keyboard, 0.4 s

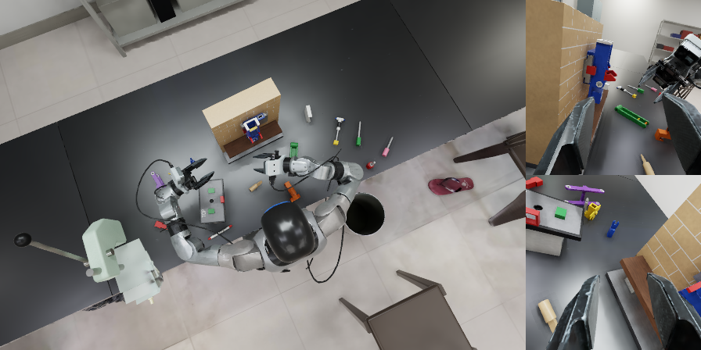R -31 1014 267, -91 38 14, -2 -40 92, 37. L -189 976 245, 81 -17 56, 53 -20 -83, 52. Camera 1189, -1 98 22, 100 1 0

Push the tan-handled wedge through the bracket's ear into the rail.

R> a5 f24 s24 i3 q12 l18 x1 L> f1 w1 x1
